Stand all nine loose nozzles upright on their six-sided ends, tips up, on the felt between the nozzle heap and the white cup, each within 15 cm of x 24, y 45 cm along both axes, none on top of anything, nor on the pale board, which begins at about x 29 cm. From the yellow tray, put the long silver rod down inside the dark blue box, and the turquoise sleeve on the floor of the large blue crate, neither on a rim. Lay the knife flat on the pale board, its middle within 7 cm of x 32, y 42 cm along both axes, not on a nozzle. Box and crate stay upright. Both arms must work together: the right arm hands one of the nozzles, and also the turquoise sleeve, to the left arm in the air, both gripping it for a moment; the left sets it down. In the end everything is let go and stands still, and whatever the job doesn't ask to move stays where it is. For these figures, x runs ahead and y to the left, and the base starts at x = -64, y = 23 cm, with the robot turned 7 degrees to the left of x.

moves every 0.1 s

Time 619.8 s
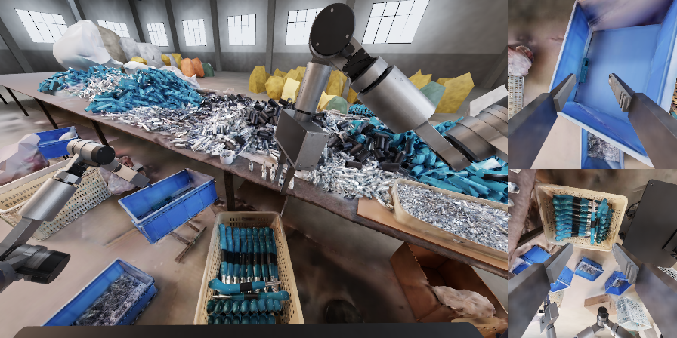C534 R513574342483598497515499401049e579531315 L375623404503584553589522460043e365593303 E500534

hold
hold
hold
hold
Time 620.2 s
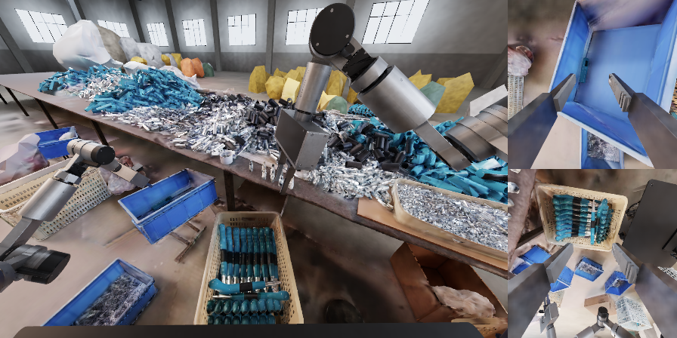C534 R513574342483598497515499401049e579531315 L375623404503584553589521460043e365593303 E500534

hold
hold
hold
hold
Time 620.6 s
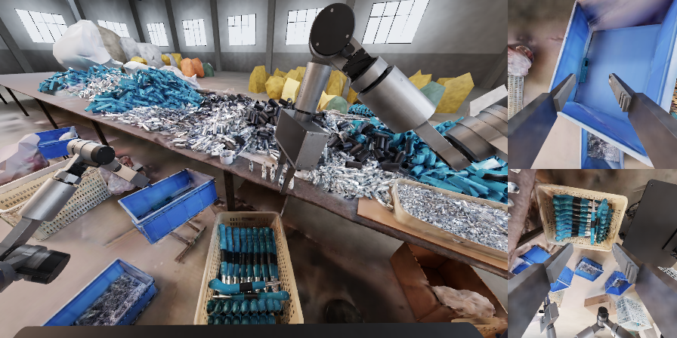C534 R513574342483598497515499401049e579531315 L375623404503584553589521460043e365593303 E500534

done
